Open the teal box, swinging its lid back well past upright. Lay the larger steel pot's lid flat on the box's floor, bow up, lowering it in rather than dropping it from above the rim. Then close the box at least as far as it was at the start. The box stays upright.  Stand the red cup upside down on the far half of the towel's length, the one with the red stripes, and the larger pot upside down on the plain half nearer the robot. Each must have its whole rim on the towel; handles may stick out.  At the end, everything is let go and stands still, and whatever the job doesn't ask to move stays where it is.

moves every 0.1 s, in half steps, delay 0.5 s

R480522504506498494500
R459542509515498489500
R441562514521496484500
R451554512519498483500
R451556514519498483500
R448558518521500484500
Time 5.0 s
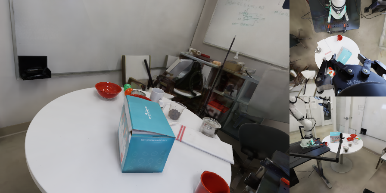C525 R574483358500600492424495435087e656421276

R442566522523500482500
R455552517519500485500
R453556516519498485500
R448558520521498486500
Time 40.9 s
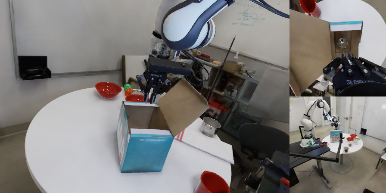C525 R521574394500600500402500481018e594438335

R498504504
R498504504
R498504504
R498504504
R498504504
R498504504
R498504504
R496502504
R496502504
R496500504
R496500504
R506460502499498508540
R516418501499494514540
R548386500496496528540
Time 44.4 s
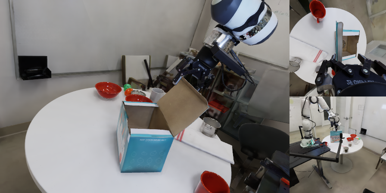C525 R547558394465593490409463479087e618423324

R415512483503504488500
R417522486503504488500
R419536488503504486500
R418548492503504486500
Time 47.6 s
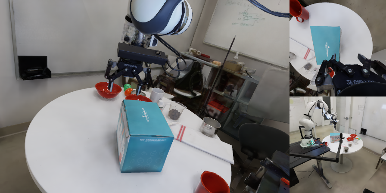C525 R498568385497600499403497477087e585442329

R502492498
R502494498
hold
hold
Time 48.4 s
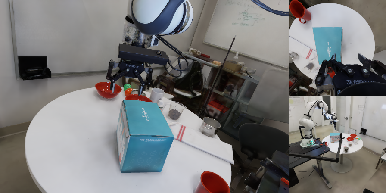C525 R500568385500600500402500478087e585441328

R533476517506508496500
R566450531513516491500
R589448539517520489500
R598454536515522489500
R598466530515520491500
R573482518510514495500
R571490517510514495500
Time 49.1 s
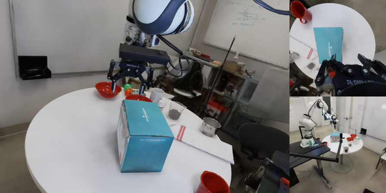C525 R502567386501600501402501480087e586440327

R571494521512516497500
R578496530514516497500
R558496525512512499500
R558498527514512499474
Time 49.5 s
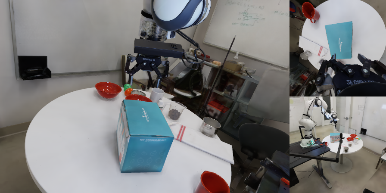C525 R514561392507599508401508489087e591435325

R560500529516514499474
R570502533518514499477
R552502526514510501487
R554504526514512503500
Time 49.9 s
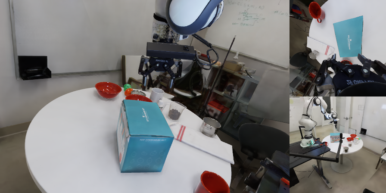C525 R528560397513598513401514499087e595431323

R558504531516512501500
R567506535518514501500
R550506528514510501500
R550508526514510503500
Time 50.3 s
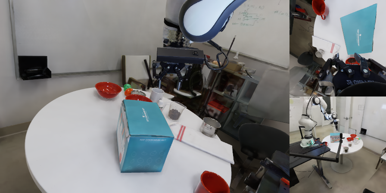C525 R538560401517597517402517506065e598430322

R554510530516510503500
R564514535518512501500
R548510528516510503500
R548514528516510503500
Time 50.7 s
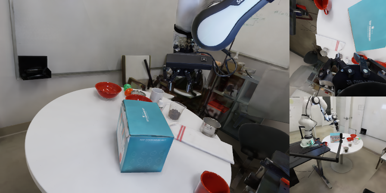C525 R550561406522595523403519515061e600428322

R552518530516510503500
R561524537518512501500
R544522531514508503500
R543528535516508501500
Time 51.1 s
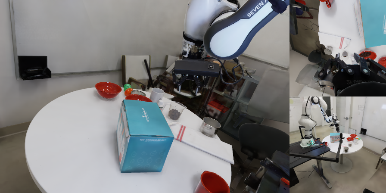C525 R560563410525593527404519522061e601428322

R545536538518510501500
R555542544520512500500
R541538537516508501500
R541544539516508501500
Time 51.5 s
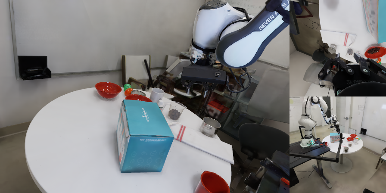C525 R572565414529590533407519531061e602428323

R543548541518508501500
R551554546520510500500
R537546539516506499500
R533554539518506499500
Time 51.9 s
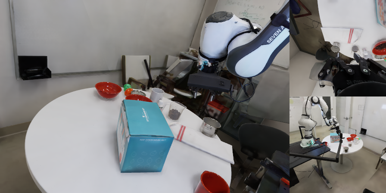C525 R581568418532588537409517537061e601429324

R533560543520506500500
R539570547522508500500
R527560544518504497500
R520568548518504497500
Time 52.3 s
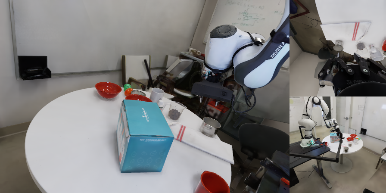C525 R592575422535584541412514545061e594434327

R516576549520504498500
R516582549522504498500
R511574545520500498500
R503572540518500497500
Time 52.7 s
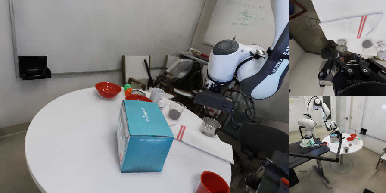C525 R600582424538581545415511552061e584442328

R493566538516500497500
R487560535514500499500
R485554533512498501500
R484548529510498503500
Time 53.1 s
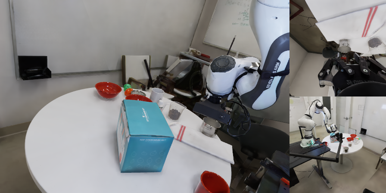C525 R606592426542577548419507558061e573456329

R486544525508498503500
R484540523508496503500
R484538521506496502500
R485538519506496502500
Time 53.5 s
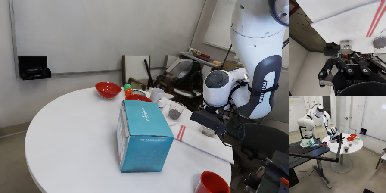C525 R608599428545573552421505561061e565470327

R485536519506498502500
R483532517504496504500
R483528517504496504500
R481524515502496504500
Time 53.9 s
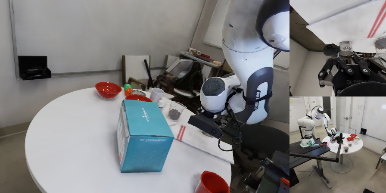C525 R609603429546570554422503562061e562477326

R483522515502496504500
R481520513500494504500
R481520513500494504500
R487516511
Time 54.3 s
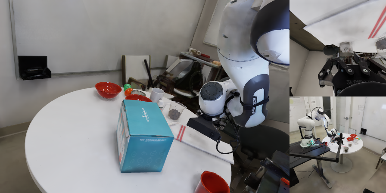C525 R609605430547569555422502563061e560482325

R491512509
R498508506
R498502502
hold
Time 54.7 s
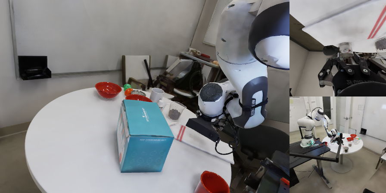C525 R609606430546569556422501563061e560483325

hold
R500496498
R500496498
R500496498
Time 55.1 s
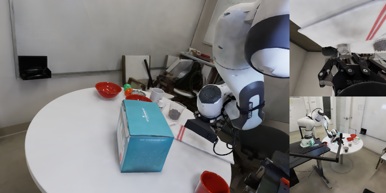C525 R607609432544569557421500562061e560487325

R500496498
R500496498
R500498498
R500498496
R500498496
R500498496
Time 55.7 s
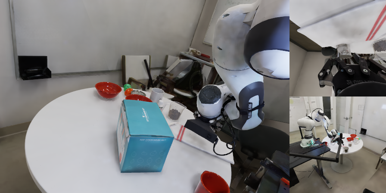C525 R607609432544569557421500561061e560487325

R500498496
R502498496
R504500496
R504500496
R502502498
R502502498
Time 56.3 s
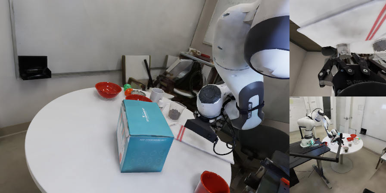C525 R606609432544569557421500561061e560487325

hold
hold
hold
hold
